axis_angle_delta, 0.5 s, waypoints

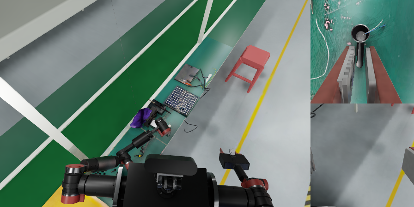R 305 -398 130, 76 1 -64, 2 -100 0, 70. L 444 22 19, 19 -8 -98, -42 -91 0, 9. Camera -93 40 1276, 53 3 -85, 8 -100 1

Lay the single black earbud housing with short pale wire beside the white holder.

right position: 0.6 0.7 -0.1; rotation: 0.07 0.29 0.95 0.5; gripper: 6.5
left position: 0.0 0.0 -0.1; rotation: 0.47 0.81 0.34 0.1; gripper: 2.2
